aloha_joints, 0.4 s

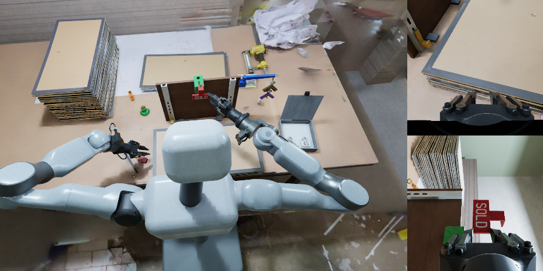R joints 47 -10 -78 141 -3 -2 -3, 442 -109 390, 75 67 2, -3 0 100, 34. L joints 79 27 -21 -119 -63 5 36, 344 226 87, 15 -60 -79, -97 -25 0, 27. Camera -193 -37 1215, 47 -3 -88, -9 -100 -1
[1.372, 0.465, -0.375, -2.076, -1.092, 0.082, 0.625, 0.30, 0.821, -0.167, -1.367, 2.461, -0.056, -0.026, -0.045, 0.38]

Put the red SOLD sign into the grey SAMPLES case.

[1.372, 0.465, -0.375, -2.076, -1.092, 0.082, 0.625, 0.30, 0.852, -0.275, -1.380, 2.393, -0.022, 0.073, -0.134, 0.00]
